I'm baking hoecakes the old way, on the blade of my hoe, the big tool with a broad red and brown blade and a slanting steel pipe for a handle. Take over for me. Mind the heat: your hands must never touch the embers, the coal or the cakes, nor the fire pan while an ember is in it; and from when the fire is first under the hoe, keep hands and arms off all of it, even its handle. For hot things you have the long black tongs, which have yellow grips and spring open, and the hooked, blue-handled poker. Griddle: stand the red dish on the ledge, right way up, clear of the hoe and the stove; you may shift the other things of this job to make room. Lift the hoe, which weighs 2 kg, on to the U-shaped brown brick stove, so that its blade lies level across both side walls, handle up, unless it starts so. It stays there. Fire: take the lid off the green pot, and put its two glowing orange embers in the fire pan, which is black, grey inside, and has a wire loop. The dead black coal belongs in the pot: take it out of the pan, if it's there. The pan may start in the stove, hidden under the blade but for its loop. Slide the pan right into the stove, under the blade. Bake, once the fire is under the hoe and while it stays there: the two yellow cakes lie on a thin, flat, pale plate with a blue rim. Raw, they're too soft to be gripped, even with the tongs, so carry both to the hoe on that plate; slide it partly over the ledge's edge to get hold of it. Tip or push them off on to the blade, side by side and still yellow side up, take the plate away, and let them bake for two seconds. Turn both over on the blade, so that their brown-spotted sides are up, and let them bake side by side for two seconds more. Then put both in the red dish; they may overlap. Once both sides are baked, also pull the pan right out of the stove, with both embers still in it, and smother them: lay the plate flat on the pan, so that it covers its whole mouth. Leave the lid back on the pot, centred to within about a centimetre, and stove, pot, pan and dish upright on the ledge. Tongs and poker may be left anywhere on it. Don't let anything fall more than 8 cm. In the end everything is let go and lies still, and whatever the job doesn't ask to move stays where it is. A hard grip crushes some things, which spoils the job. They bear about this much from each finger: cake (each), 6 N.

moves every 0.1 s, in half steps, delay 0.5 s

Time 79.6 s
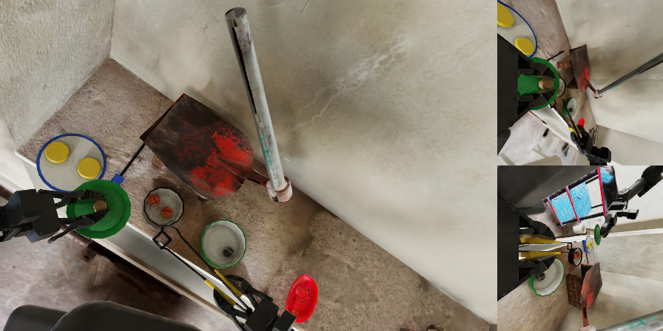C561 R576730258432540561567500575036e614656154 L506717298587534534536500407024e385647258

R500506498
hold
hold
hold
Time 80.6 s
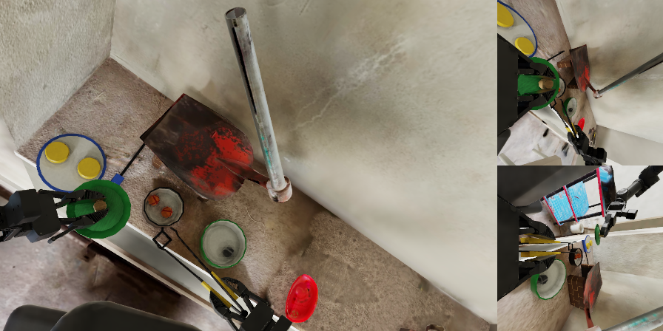C561 R575734257431536563568500574036e611661154 L506717298587534534536500407024e385647258

R500516500
R500514500
R500514500
R500508500500500500464
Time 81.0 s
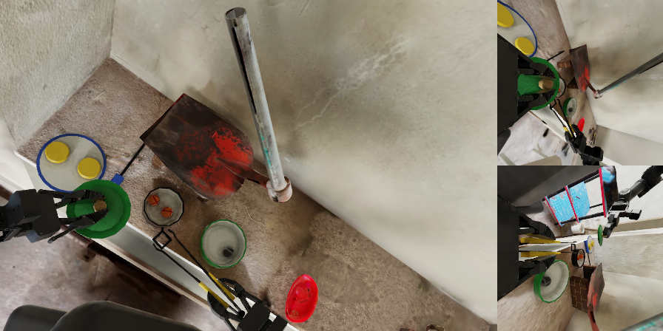C561 R575738257431536562567500574036e609664155 L506717298587534534536500407024e385647258

R500502500500500500464
R500500500500500500469
R500500500500500500469
R500500500500500500469
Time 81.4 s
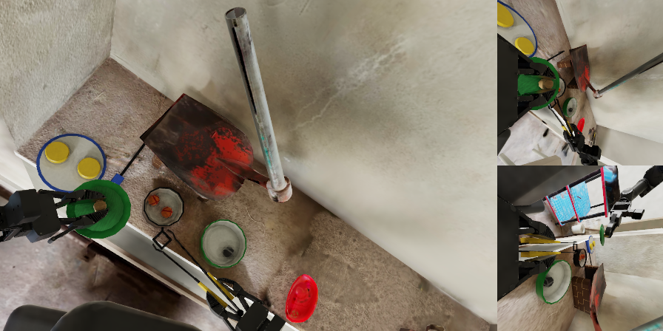C561 R575741257431536562567500574036e609666156 L506717298587534534536500407024e385647258

hold
hold
hold
hold
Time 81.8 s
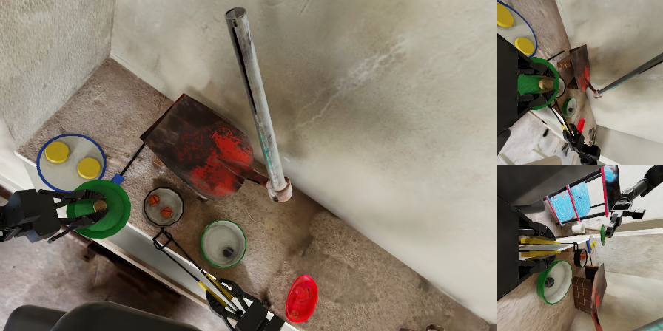C561 R575742257431536562567500574032e608667156 L506717298587534534536500407024e385647258

R492500499500506500490
R484500497500512500490
R469500493500520502490
R461500493500526500490
R448498495498532502490
R441498500498534502490
R437498503500534502490
R436496507500534502490
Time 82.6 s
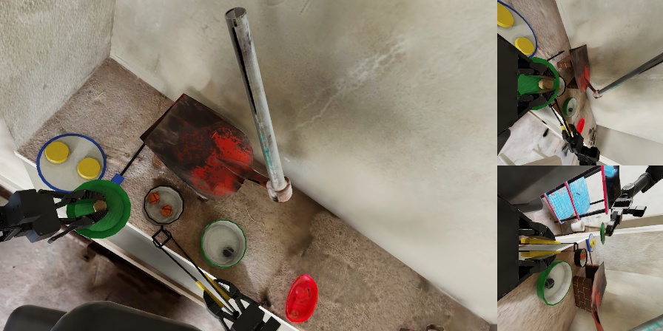C561 R573742257435536567571500570032e605666154 L506717298587534534536500407024e385647258

R439496514500534502490
R440496520502532502490
R454496533502530502490
R468496545500526502490
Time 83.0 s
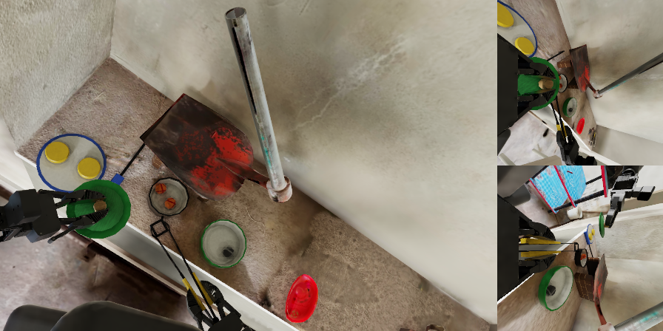C561 R563742257452536580586499552032e594666145 L506717298587534534536500407024e385647258

R489494555500520500490
R500494559502514500490e500534526
R508496560502512500490e517536533
R508494558502510500490
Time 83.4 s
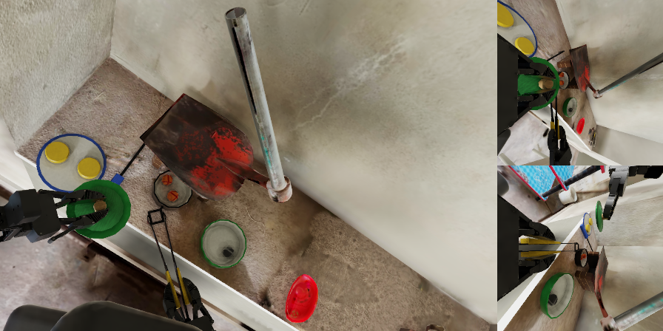C561 R551743260472536589595500530032e578669140 L506717298587534534536500407024e385647258

R506494558502510500490
R510494559502512500490
R508494538502508500490e522522526
R505496529502506500490e534518526
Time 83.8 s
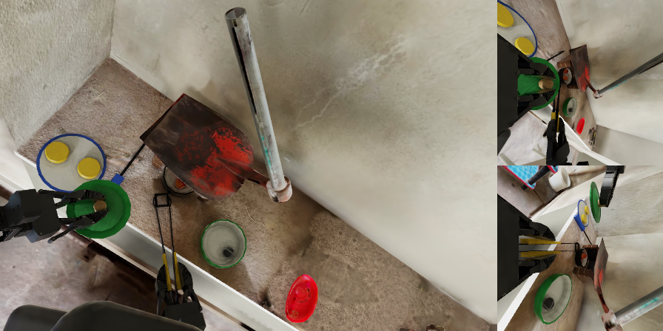C561 R549743270485537592599500516032e571675143 L506717298587534534536500407024e385647258

R503500531500504498490
R502496525
R502496511500502500514
Re513500504
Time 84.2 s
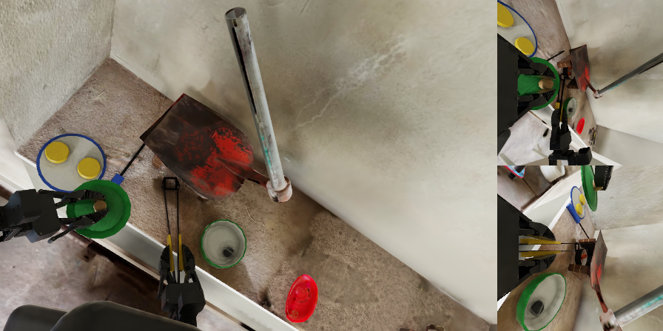C561 R551742281492536593600500508032e570681149 L506717298587534534536500407024e385647258

R502496502e513500504
R500498502502498500494
R498498500502500500490
R500502500500500500491
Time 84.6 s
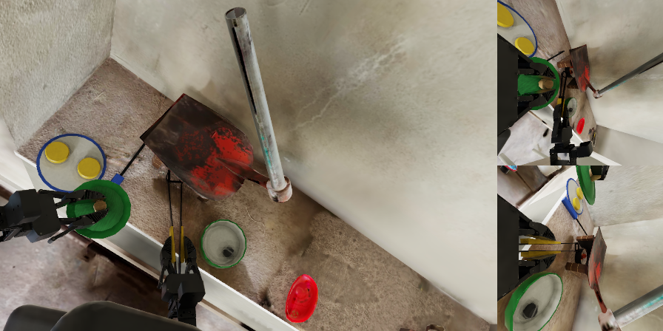C561 R551743286495536593600500506032e573684153 L506717298587534534536500407024e385647258

R500502498498500500495
hold
hold
hold
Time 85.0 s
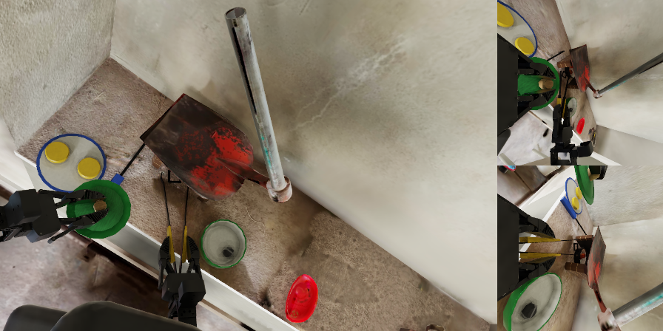C561 R552742286495536593600500506042e574684154 L506717298587534534536500407024e385647258

R500484500
R500470500
R502460500
R502462498
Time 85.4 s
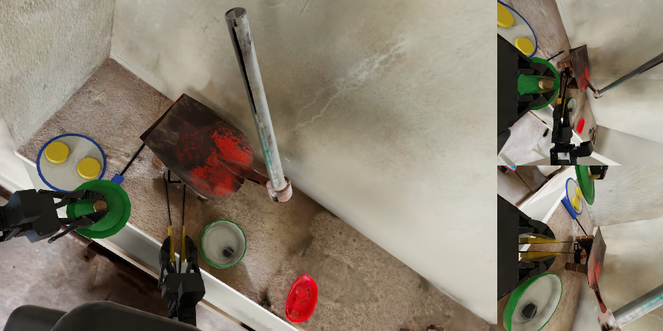C561 R551742286495536593600500506038e574684154 L506717298587534534536500407024e385647258

R502478500e519494497
R502492500e516498503
hold
hold
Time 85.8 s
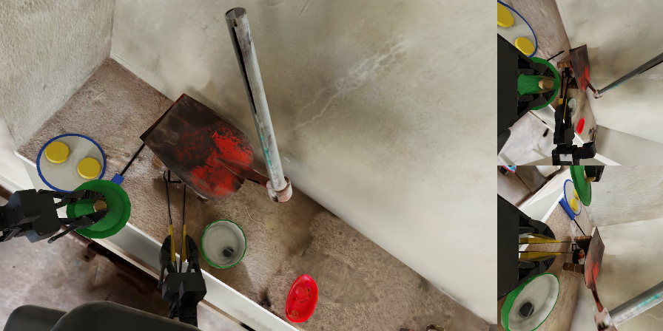C561 R551738286495536593600500506038e575683153 L506717298587534534536500407024e385647258

hold
hold
R503492472
R506486442502498500500
